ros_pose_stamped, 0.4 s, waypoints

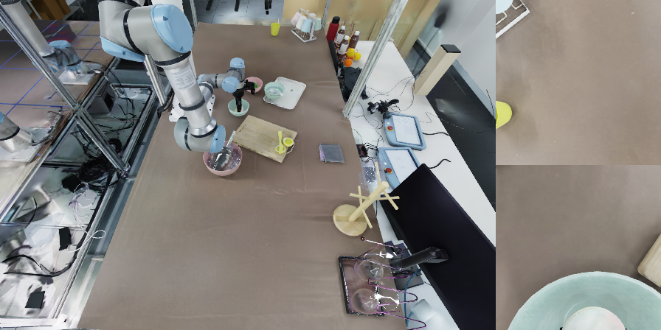R 297 -22 32, 0 0 -100, 16 -99 0, 50. L 469 805 271, 11 4 -99, -20 -98 -6, 88. Camera 408 -1129 1009, -2 57 -82, 100 5 1
right_pose: {position: {x: 0.2971, y: -0.0223, z: 0.0319}, orientation: {x: 0.997, y: 0.083, z: 0.000, w: 0.002}}
right_gripper: {position: 0.0501}
left_pose: {position: {x: 0.4691, y: 0.8051, z: 0.2709}, orientation: {x: -0.993, y: 0.101, z: -0.052, w: 0.023}}
left_gripper: {position: 0.0876}

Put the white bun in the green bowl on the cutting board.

right_pose: {position: {x: 0.2972, y: -0.0232, z: 0.0326}, orientation: {x: 0.997, y: 0.082, z: 0.000, w: 0.003}}
right_gripper: {position: 0.0679}
